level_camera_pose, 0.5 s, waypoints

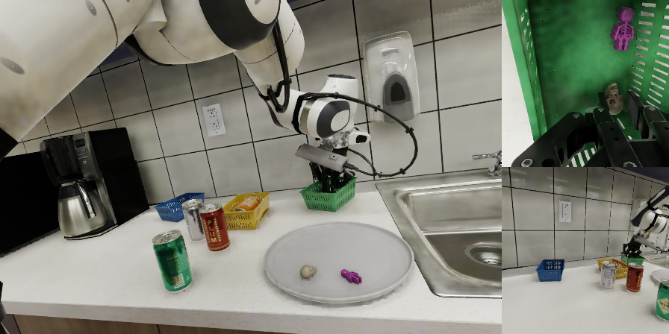R 192 261 791, -13 93 35, -68 -34 65, 26. Camera 287, -3 17 98, 98 20 0
R548565448487593535432466565026

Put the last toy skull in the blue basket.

R543547435488593535432466565026
